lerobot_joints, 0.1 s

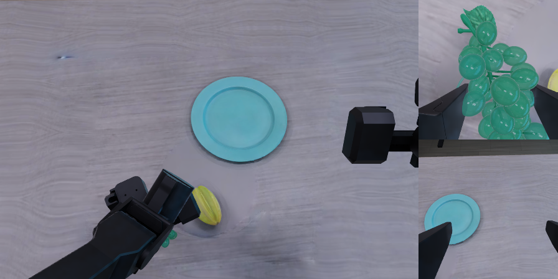R joints 1 71 74 -45 1 1, 355 -245 399, 75 0 -66, 0 -100 -1, 86. L joints -33 98 43 -18 -18 -56, 290 121 106, 40 10 -91, 41 -91 7, 52. Camera 142 5 797, 41 0 -91, -1 -100 0
{"right_j1.pos": 1.0, "right_j2.pos": 70.6, "right_j3.pos": 74.3, "right_j4.pos": -44.8, "right_j5.pos": 0.6, "right_j6.pos": 1.4, "right_grip.pos": 100, "left_j1.pos": -33.3, "left_j2.pos": 98.2, "left_j3.pos": 43.2, "left_j4.pos": -18.4, "left_j5.pos": -17.5, "left_j6.pos": -55.9, "left_grip.pos": 61}

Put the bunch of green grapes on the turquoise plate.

{"right_j1.pos": 1.0, "right_j2.pos": 70.6, "right_j3.pos": 74.3, "right_j4.pos": -44.8, "right_j5.pos": 0.6, "right_j6.pos": 1.4, "right_grip.pos": 100, "left_j1.pos": -33.3, "left_j2.pos": 99.2, "left_j3.pos": 44.8, "left_j4.pos": -18.6, "left_j5.pos": -17.3, "left_j6.pos": -55.1, "left_grip.pos": 56}
